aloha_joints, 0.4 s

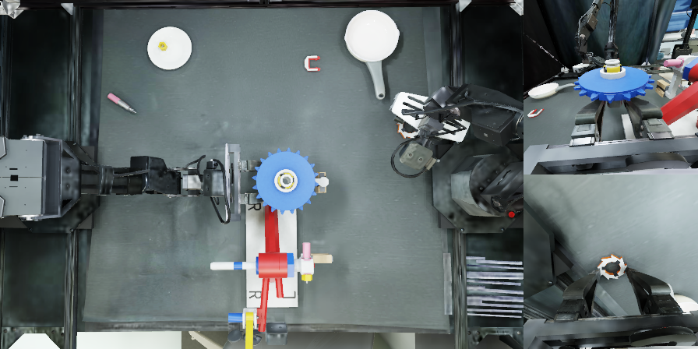R joints -46 -12 61 2 41 -110, 141 -332 13, 0 1 -100, 44 90 1, 50. L joints 1 26 44 0 -72 0, 7 -35 105, 0 -100 0, -100 0 0, 28. Camera -21 -3 832, 6 1 -100, 0 -100 -1
[0.020, 0.448, 0.774, 0.004, -1.252, -0.001, 0.46, -0.799, -0.216, 1.056, 0.029, 0.713, -1.924, 0.81]

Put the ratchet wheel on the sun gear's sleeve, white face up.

[0.020, 0.448, 0.774, 0.004, -1.252, -0.001, 0.00, -0.801, -0.254, 1.040, 0.028, 0.767, -1.924, 0.76]
